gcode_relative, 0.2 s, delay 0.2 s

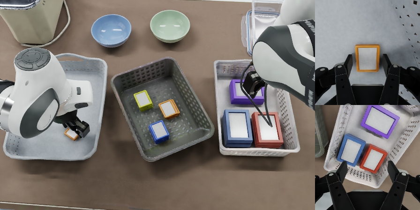R 453 -238 170, 0 -1 -100, 47 -88 0, 77. L 373 279 15, 0 0 -100, -50 -86 0, 56. Camera 11 -2 858, 48 4 -88, 8 -100 -1

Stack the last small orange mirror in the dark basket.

T2 G91 G1 X0.0 Y0.0 Z0.0 A0.0 B0.0 C0.0 S21.7
